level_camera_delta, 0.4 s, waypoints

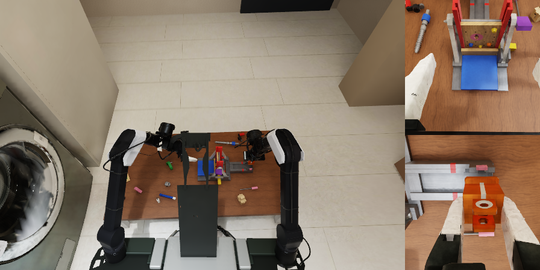R 238 1065 576, 0 97 25, 100 0 1, 34. L -57 960 572, 89 46 1, 1 0 -100, 100. Camera 1455, -2 82 57, 100 2 0

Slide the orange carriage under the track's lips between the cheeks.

R501519495500500500466 L500500500500500500501
